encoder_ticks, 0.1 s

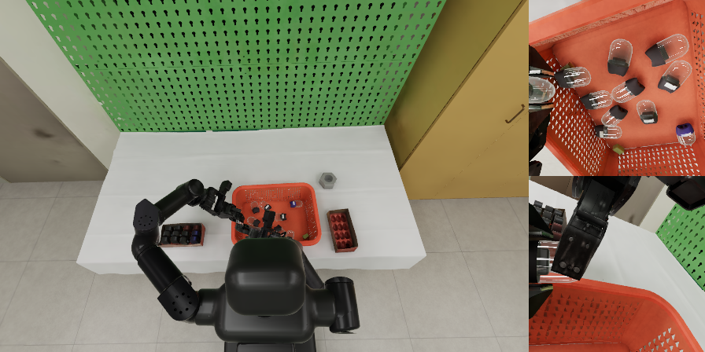R joints 1 -8 33 -114 -72 39 -30, 386 129 173, 52 73 -43, 24 -62 -75, 40. L joints -90 47 -110 -80 141 62 10, 418 135 177, -13 -58 -81, -17 -79 59, 24. Camera -89 -21 1403, 53 3 -85, 1 -100 -2
2065,1957,2420,749,1227,2494,1711,40,1028,2577,795,1133,3657,2753,2157,24

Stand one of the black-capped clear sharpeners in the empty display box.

2065,1957,2420,749,1227,2494,1711,55,1028,2577,795,1133,3657,2753,2157,0
